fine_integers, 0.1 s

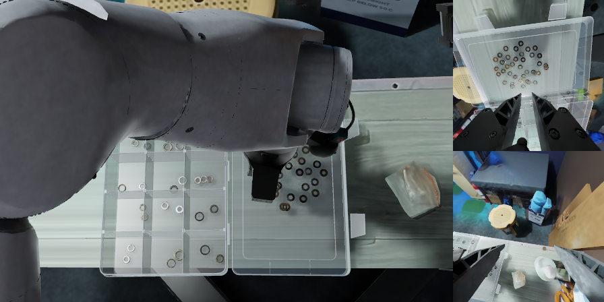R 457 -193 276, 54 9 -84, 15 -99 0, 82. L 357 47 78, 0 16 -99, -100 10 2, 18. Camera 149 5 843, 28 10 -96, 3 -99 -10
45668,-19299,27577,-29584,-2246,-8840,8212,35688,4735,7756,-20347,22455,1832,1767

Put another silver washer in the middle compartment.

45668,-19299,27576,-29584,-2246,-8840,8212,35873,-727,6026,-20089,22743,1734,1715
